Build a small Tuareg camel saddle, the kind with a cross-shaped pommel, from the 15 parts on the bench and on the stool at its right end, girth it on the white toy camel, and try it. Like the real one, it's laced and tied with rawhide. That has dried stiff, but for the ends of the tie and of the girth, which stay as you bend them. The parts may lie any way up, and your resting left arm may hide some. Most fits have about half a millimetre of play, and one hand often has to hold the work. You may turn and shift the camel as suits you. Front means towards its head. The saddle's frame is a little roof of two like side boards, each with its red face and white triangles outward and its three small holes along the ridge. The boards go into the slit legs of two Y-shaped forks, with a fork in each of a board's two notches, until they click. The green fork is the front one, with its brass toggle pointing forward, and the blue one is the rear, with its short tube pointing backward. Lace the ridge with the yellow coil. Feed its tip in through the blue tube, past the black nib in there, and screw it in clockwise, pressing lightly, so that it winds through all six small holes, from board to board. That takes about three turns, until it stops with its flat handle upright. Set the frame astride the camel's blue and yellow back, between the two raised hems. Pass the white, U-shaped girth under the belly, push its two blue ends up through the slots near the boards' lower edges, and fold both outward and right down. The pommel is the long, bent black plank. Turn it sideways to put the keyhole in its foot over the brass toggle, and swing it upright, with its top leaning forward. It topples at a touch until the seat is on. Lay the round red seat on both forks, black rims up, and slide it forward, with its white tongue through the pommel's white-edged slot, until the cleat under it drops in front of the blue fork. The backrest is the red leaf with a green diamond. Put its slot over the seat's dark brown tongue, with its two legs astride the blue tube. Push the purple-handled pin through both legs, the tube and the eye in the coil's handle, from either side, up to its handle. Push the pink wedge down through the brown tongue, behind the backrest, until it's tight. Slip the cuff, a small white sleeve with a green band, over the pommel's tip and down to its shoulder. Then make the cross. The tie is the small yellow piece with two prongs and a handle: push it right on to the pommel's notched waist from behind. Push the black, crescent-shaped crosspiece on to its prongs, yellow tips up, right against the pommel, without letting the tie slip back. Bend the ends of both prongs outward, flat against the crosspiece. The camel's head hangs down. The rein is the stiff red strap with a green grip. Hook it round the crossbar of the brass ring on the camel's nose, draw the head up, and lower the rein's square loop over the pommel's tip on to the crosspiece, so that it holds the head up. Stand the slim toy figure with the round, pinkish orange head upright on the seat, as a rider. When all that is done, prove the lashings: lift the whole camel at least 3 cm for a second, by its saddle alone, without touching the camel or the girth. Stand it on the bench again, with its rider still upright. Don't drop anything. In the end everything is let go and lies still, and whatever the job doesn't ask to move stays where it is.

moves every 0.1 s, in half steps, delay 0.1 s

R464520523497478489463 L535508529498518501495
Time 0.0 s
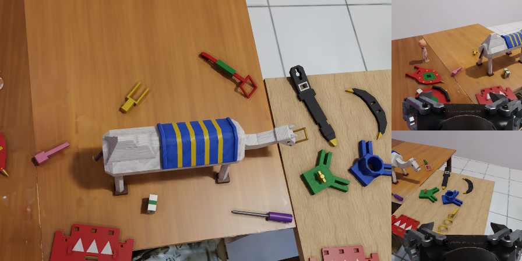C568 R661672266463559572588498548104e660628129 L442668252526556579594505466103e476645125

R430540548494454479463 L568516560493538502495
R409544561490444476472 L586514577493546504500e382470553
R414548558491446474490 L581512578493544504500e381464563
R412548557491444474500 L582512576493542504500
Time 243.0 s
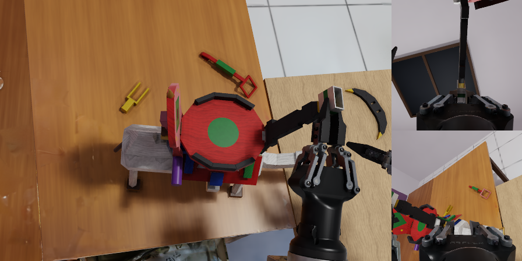C568 R583656309437556555572568513029e695601203 L563626312508476597405469501015e467643228

hold
hold
L494520500501500502490
L487540500
L483554501
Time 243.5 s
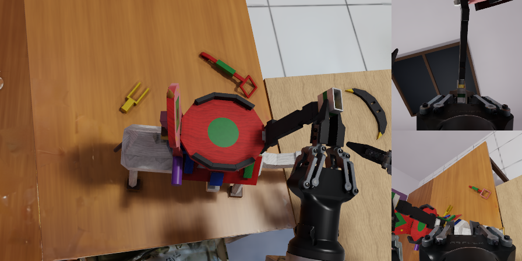C568 R583656309437556555572568513029e695601203 L562630312509475597405469500015e467643227

L485552502
L485552502
L483554501
L483554501
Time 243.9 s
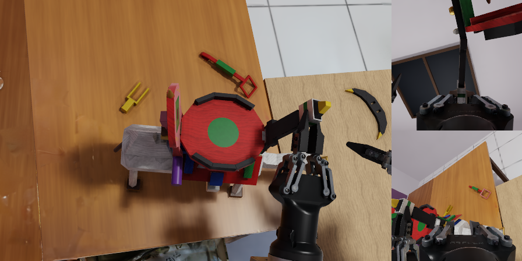C568 R583656309437556555572568513029e695601203 L560638312509475597405469500015e465644225

L485548502
L489534501
L492528500
L492524500
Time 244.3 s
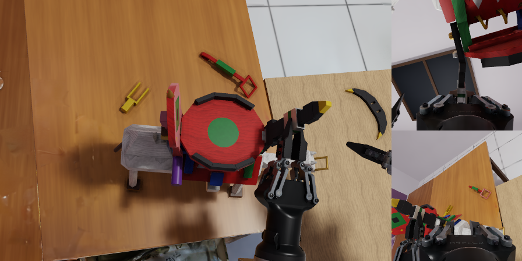C568 R583656309437556555572568513029e695601203 L558646312509475597405468500015e464645223

L492526500
L492522500e496494505
L494516500e496492507
L495512503
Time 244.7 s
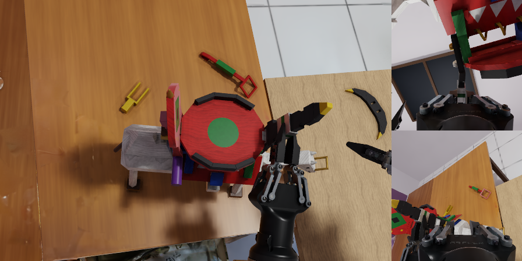C568 R583656309437556555572568513029e695601203 L556650312509476597405468501015e464645223

L495512503
L496512501
L496512501
L496510501
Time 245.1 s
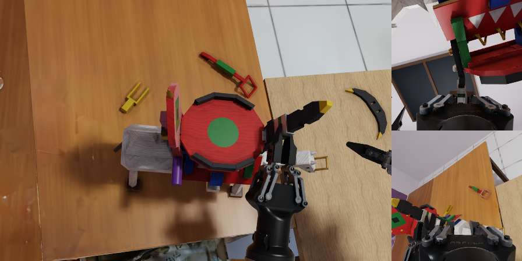C568 R583656309437556555572568513029e695601203 L556652312509475597405468501015e464645223

L496508499
L498504499
L498504499
hold
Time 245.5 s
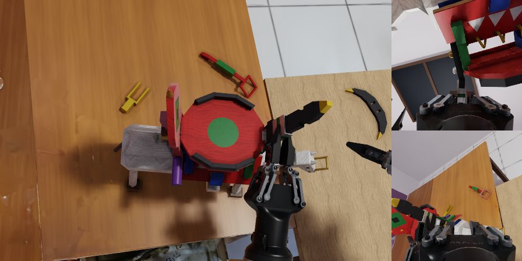C568 R583656309437556555572568513029e695601203 L556653312509476597405468501015e464645223

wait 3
L498500499500500500514
L498500499500502500514
L500500500500500500512
hold
hold
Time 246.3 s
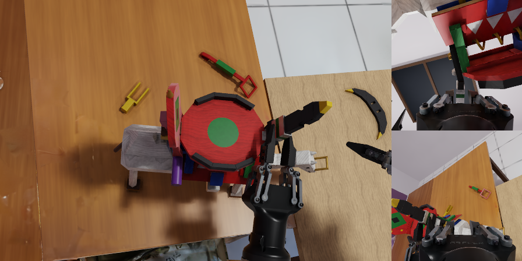C568 R583656309437556555572568513029e695601203 L555653312509476597405468501027e464645223

hold
hold
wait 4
R529530523505496489514 L496508470
R558560544511492478514 L491516439
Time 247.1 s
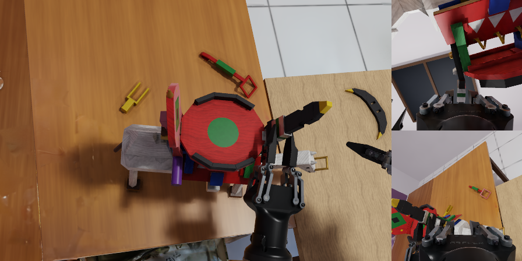C568 R585657310438556555574566516032e694601203 L555652311508475596405468500027e462645221

R577578558510492474510 L464510425494504486500
R575576558510492474500 L435494431488504471500
R574574559512492474500 L407478448480504463500
R573576557512492474500 L399476460473504457500e400450416
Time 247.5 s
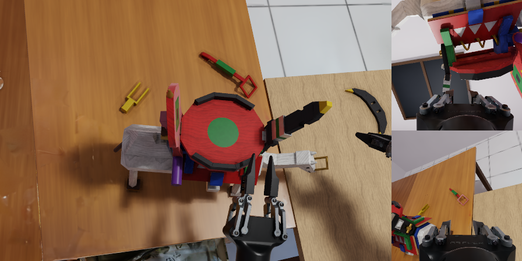C568 R599672321446563556583548527042e692605206 L543654298507483598401484504027e451640212

R575578558510492474500 L387474473467504455500e392428408
R575576558510492474500 L385484479460504453500
R575574558512492474500 L383490493455502455500
R575576556512492474500 L388492505452502457500
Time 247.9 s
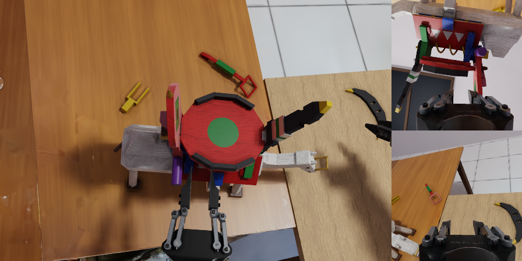C568 R614687332454567558588529537042e689610211 L519655294507512599402519505027e432622196

R575576558512492474500 L394498519450502458500e430342413
R575576558512492474500 L396508528446500457500e453352411
R568568551509494478500 L398520541441498453500e472380427
R562562545508496479500 L394528550436494450500e485410445
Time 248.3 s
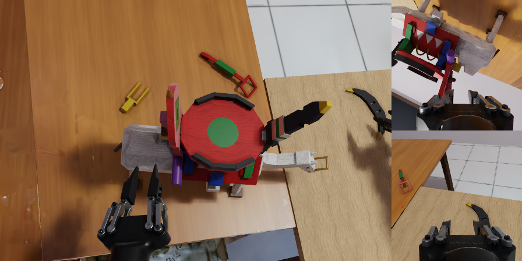C568 R627702343462570561589509544042e685615217 L502661296515545588410543494027e421599184

R549546538507496483500 L396534563435488445500e493452475
R540540528506496487500 L401536573436484441500e500492506
R522520517504498495500 L416538581442480441500
R507510504 L425542584451476448500
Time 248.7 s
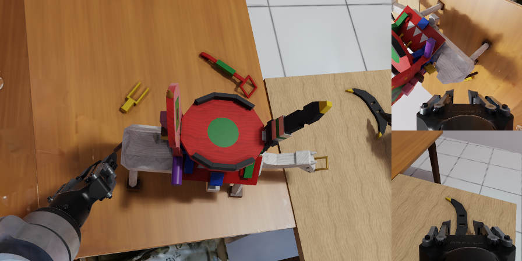C568 R636710349467570563588499547042e682618221 L487672305532571562432563462027e420594184

L443556573454474451500
R496500501 L451560567456472450500
R496500501 L460562563461468449500
L465564563463464449500
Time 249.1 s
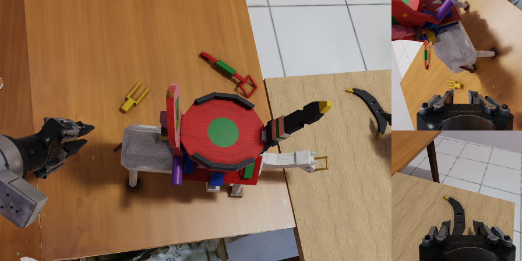C568 R635710349467570563588499547042e682618221 L480683317551573546467565432027e424605197

L477564556468462447500
L484562556472460448500
L491568545472458448500
L502566542474456446500
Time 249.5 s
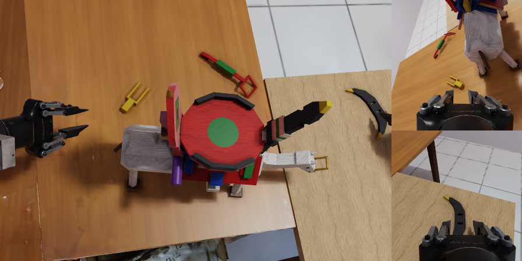C568 R635710349467570563588499547042e682618222 L480694329565559547513553416027e432617207

L508564536478454448500
L514562531482452449500
L524556526484450449500
L531554522486448450500
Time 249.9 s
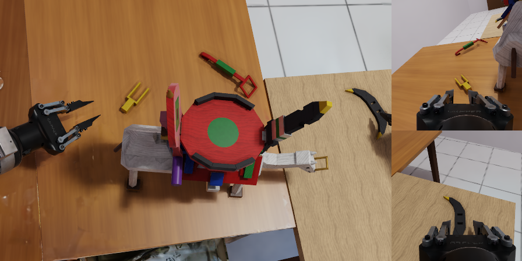C568 R635710349467570563588499547042e682618222 L483704337566541564558528423027e440630209

L539546516489450453500
L547542510490454455500
L533524501493476473500
L516510494496494493500
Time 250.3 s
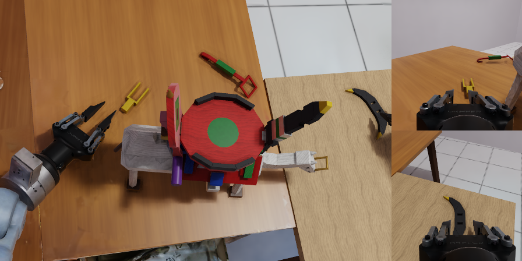C568 R635710349467570563588499547042e682618222 L491712339554528579582503443027e446640204

L495494503
L499496502
hold
hold
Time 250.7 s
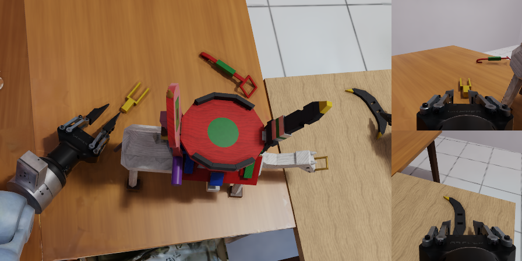C568 R635710349467570563588499547042e681619222 L490711339553529580583503444027e447642204

hold
R493518510 L519516506
R486538519 L536528513501500498500
R486540519 L538526520
R496532520 L524518526
R502516515 L508506521
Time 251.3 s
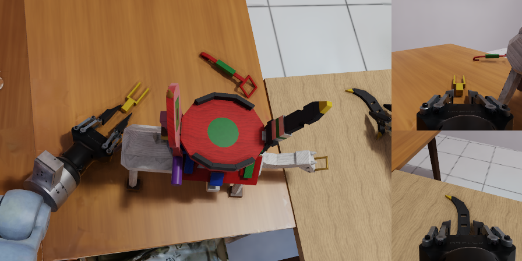C568 R632716353466570563588500547042e678622226 L496716343553528580583502444027e451644207

R500508508 L505502512
R503504503501502498460 L501502504502500501472
R501500502501502498460 L502500501502502501472
R501500498500500500470 L502500501500502500482
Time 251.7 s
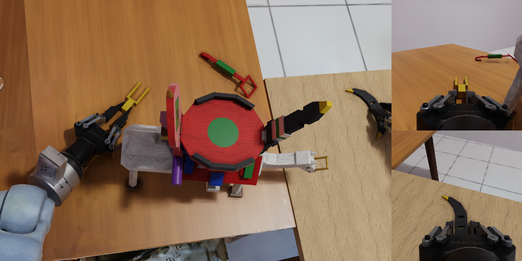C568 R632717354468570564589499546024e676623227 L497716344554527580583502444013e453645209

R499502498500500500477 L500500500499500502487
R501502498500500500477 L502500501499500502487
R502502499500500500477 L502500499500500500487
R501488498 L496486505
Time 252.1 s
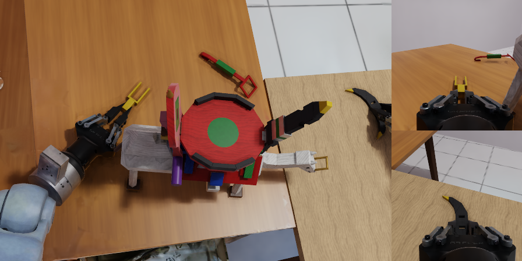C568 R632717354467570564589499546024e677623227 L497716344553528580583503444013e453645209

R502474499 L493472510
R501444502 L490444520
R498422506 L487420530
R496442507e514488487 L491438524
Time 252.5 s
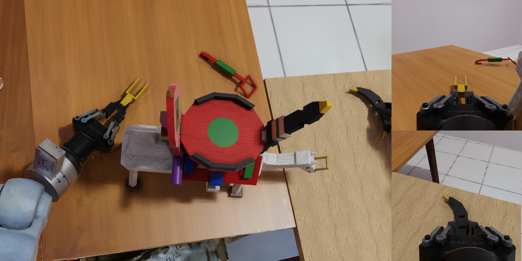C568 R633709353468571563589499546024e679620225 L495709346553529579583502444013e451643209

R494476505e502502492 L498470514
R497502497 L502498501
R496502499
R498498501
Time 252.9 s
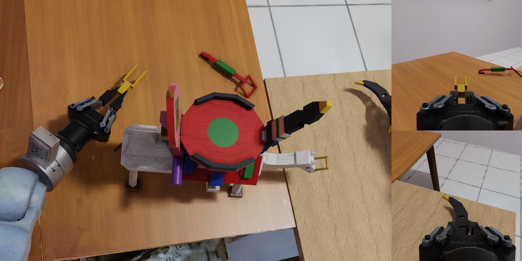C568 R633707354468570564589499546024e680619223 L495705348553528580583503444013e448640209

R498498501
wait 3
R468470480495504526490 L509456490499518502490
R439442461488510549490 L519414478497538503490
R434430454486512556490 L515380486501542504490
R429430450487510559490 L520378487501540504490
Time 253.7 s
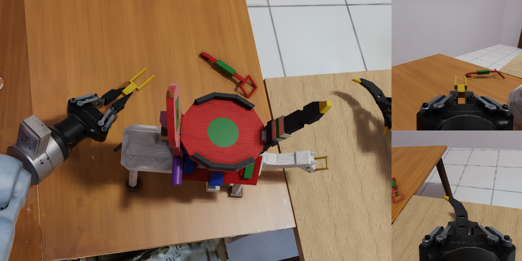C568 R622696348452563561587527540024e683619219 L498692344568530567569502428013e444634211

R430432448487510559490 L530388484498538506490
R431434451486510556490 L526386489498534506490
R431432451486510556490 L528384490498532506490
R431432451487510559490 L530386490498530508490
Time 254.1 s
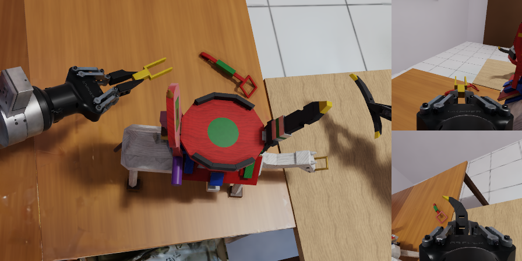C568 R608681338434544560570566529024e686619211 L504671340582535546549502413013e440624217

R432434449487510559490 L533388493500528508490
R430436448486510556490 L537388494500526508490
R430432448486510556490 L544390492497524510490
R428430447485510558490e493530458 L549390489497522510490
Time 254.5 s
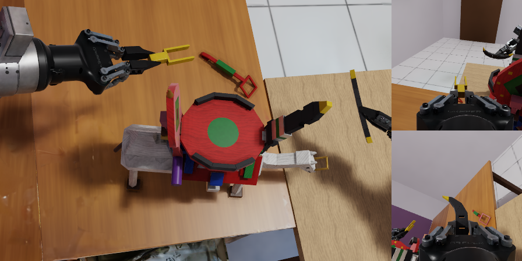C568 R596668330425523563542589518024e687621205 L510653338586540531534501406013e440616224

R428434447485510558490e488540457 L558398482497522510490
R425432449487510559490 L566408476497520512490
R426432447487510559490 L577430458499522512490
R426430447484510560490 L583448443500522513490
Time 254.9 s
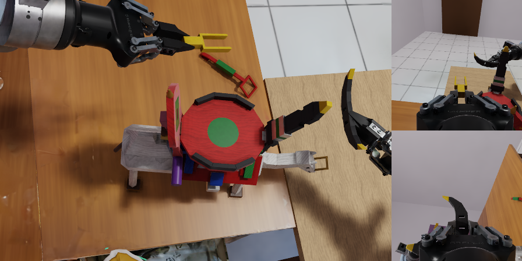C568 R581652320428494569497600505024e684629196 L523632332586548516518500402013e442608232

R438444455488506549490 L582486428500524513490
R454456466492506535490 L578508419502524509490e494484500
R479478486495504517490e480528482 L557522433500520506490e491486495
R490492493498500506490e489514488 L534524449503514505490
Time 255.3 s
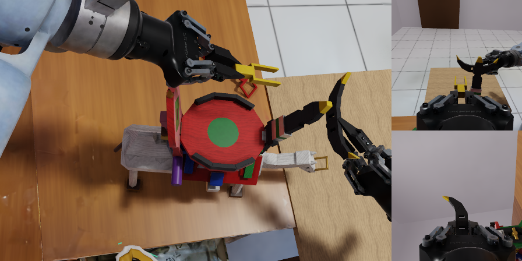C568 R572644314434481572472596500024e680636192 L537631320585553504505501400013e442605233

L524520461503510503490
L525522459501510502490
L516516473501508502490
L505508491
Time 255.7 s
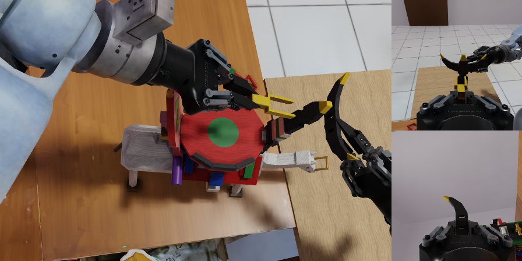C568 R572643313434480572471596499024e679637191 L543635311584554498496503400013e441605232

hold
hold
hold
L502504499499500498490
L507504498
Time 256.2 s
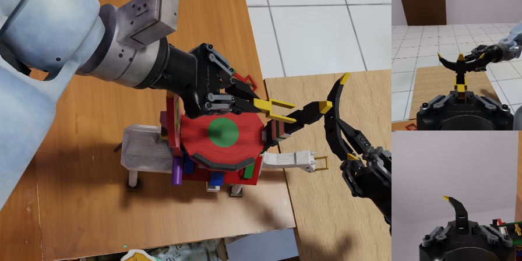C568 R572643313434480573471596499024e679637191 L543636311584554498496503400013e441606232

L509506498497498495490
L511504499
L509504498499500498490e499494502
L507500498e499490504
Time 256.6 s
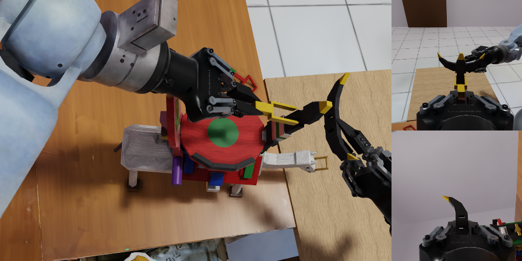C568 R572643313434480573471596499024e679637191 L544637311585552498497501400013e441606231

hold
hold
hold
L499496502
hold
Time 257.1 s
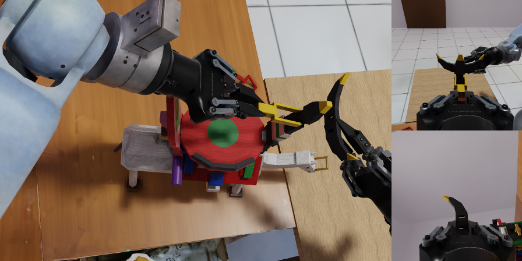C568 R572643313434480573471596499024e679637191 L545637311585552498497501400013e441605232

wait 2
L504502501
L506502502
L506500500
L504500499
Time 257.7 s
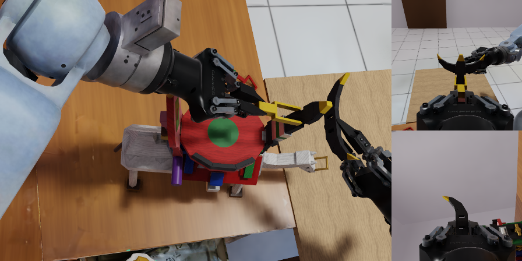C568 R572643313434480573471596499024e679637191 L545637311585552498497502400013e441605232

L504500499
L504500499
L504500499
Le497486503
L502502499e498484501
L498504499
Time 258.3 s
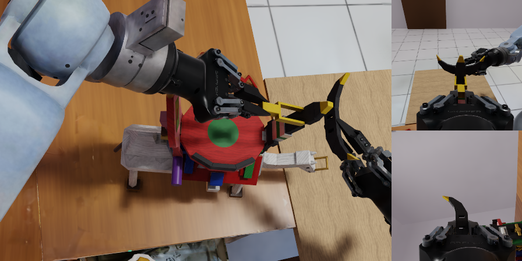C568 R572643313434480573471596499024e679637191 L546637311585552498497501400013e441604232

hold
L500502500
L504502501
L508504500
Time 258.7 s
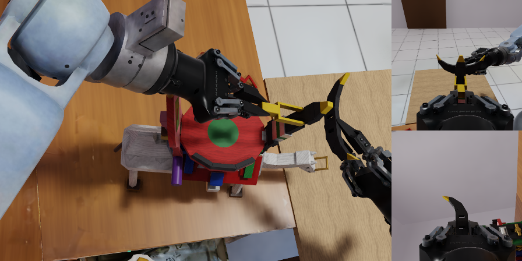C568 R572643313434480573471596499024e679637191 L546637311585552498497502400013e441604232

L513506500
L500500500
L500500500
hold
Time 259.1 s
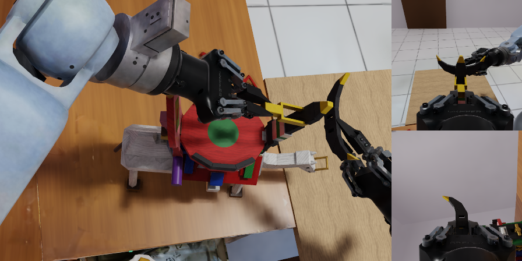C568 R572643313434480573471596499024e679637191 L547637311585552498497502400013e441604233

hold
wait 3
L506502502
L510502501
L513504500
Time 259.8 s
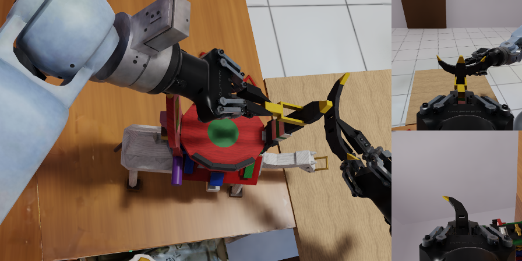C568 R572643313434480573471596499024e679637191 L548638311585552498497501400013e442604233

L509502498
L509502498
L511504499
L513504498
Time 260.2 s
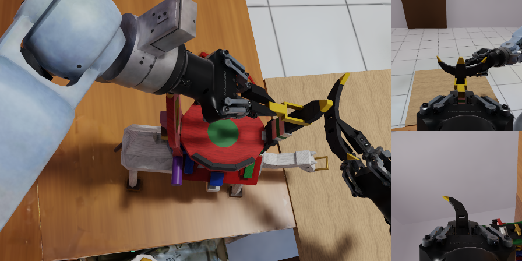C568 R572643313434480573471596499024e679637191 L549638311585552498497501400013e442604234

L511504499e499492502
L509504498e499492502
L509502498
L511504499
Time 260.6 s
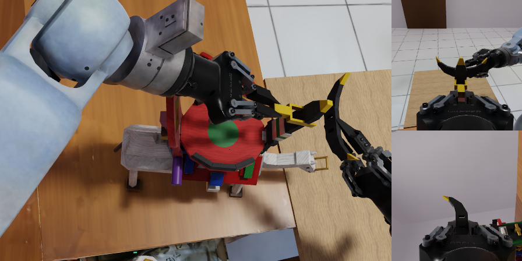C568 R572643313434480573471596499024e679637191 L551639311585552498497501400013e443603234

L511504499
L511502499
L511504499
L513504498
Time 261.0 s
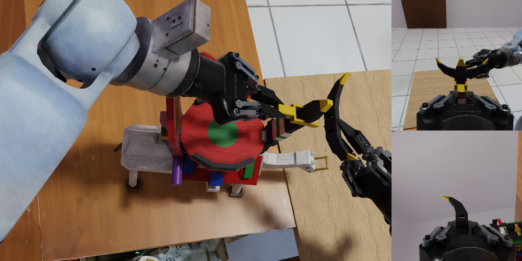C568 R572643313434480573471596499024e679637191 L553639311585552498497501400013e443604235

L511504499
L511502499
L511504499
L511504497
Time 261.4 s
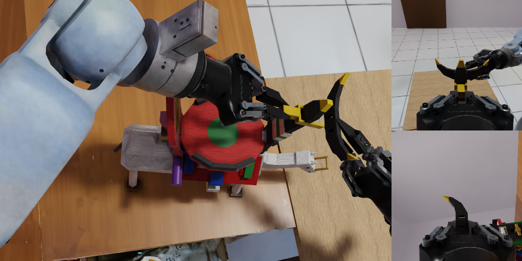C568 R572643313434480573471596499024e679637191 L555640311585552498497501400013e444604236

L509504498
L507502498
hold
hold
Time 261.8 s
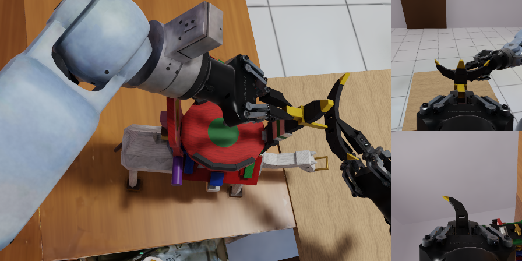C568 R572643313434480573471596499024e679637191 L556640311585552498497502400013e444604236

hold
L504502499
L504502499499500502490
L504502499
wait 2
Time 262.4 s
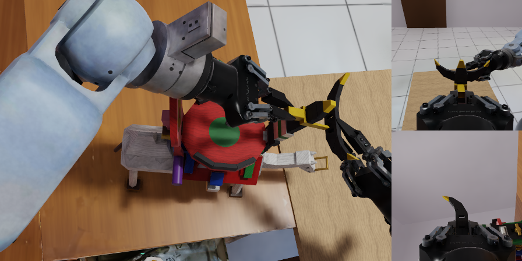C568 R572643313434480573471596499024e679637191 L556640311585553498497501400013e445604236

hold
R495496503
R492494506499500502490
R494492505
R498496501
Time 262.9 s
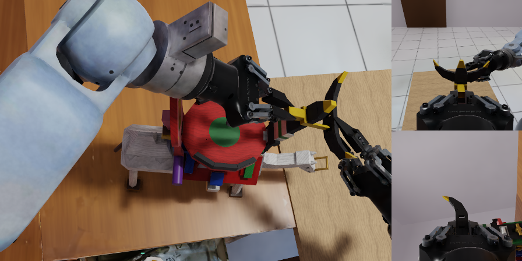C568 R571643314434480573470596499024e678638191 L556640311585553498497501400013e445604236

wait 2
R500496500
R502496501501500502490
R502496501
hold
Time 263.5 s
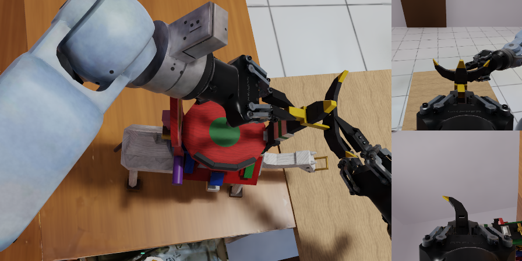C568 R571642314434479573470595499024e678638191 L556640311585553498497501400013e445604236

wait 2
R496498499
R494498500
R494498500
R496498499
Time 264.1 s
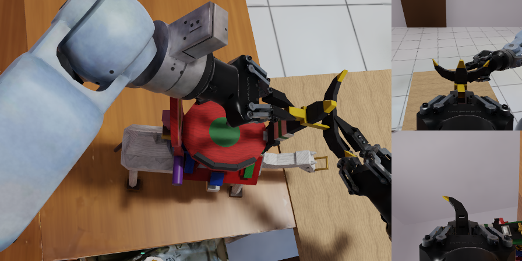C568 R570642314434479573469595499024e677639192 L556640311585553498497501400013e445604236

R496498499
R496498499
R496498499
hold
R496498499
R498498501
hold
R499498502
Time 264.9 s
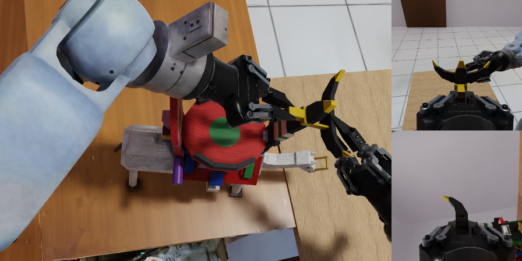C568 R570642314434479573470595499024e677639192 L556640311585553498497501400013e445604236

R496496501
R492496500
R494496498
hold
hold
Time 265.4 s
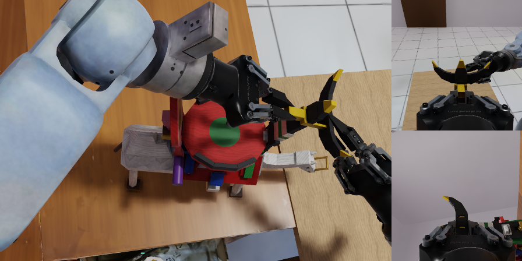C568 R569642314434479573469595499024e677640192 L556640311585553498497501400013e445604236

hold
R498498499499500498490
hold
R496498501
R491496502
R489496501
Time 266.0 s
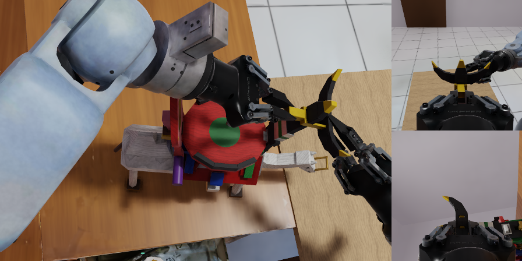C568 R568642314434480573470595499024e677640192 L556640311585553498497501400013e445604236

R489496501
R487496500
R487496500
R487496500
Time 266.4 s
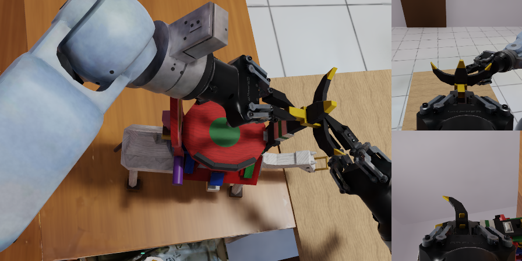C568 R566641314434480573470595499024e676641193 L556640311585553498497501400013e445604236

R489496501
R489496501
R489496501
R487496500
